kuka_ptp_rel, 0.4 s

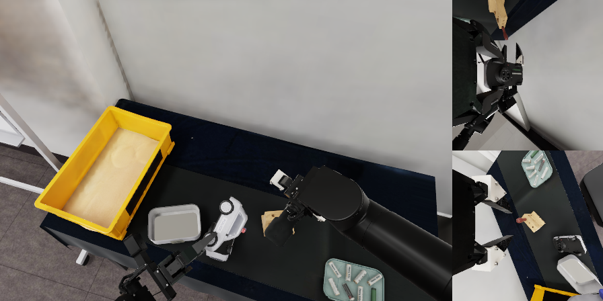R joints -74 -19 106 -69 33 -1 52, 613 -52 191, 40 2 -92, 34 93 17, 83. L joints 17 22 -21 -84 88 4 -51, 409 109 320, 76 -57 31, -39 -1 92, 76. Camera 179 20 1058, 51 17 -84, 31 -95 0

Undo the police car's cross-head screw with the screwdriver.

R: PTP_REL {A1 5.84, A2 5.33, A3 -5.76, A4 13.41, A5 19.16, A6 -18.28, A7 -7.49}
L: GRIP(35.8)
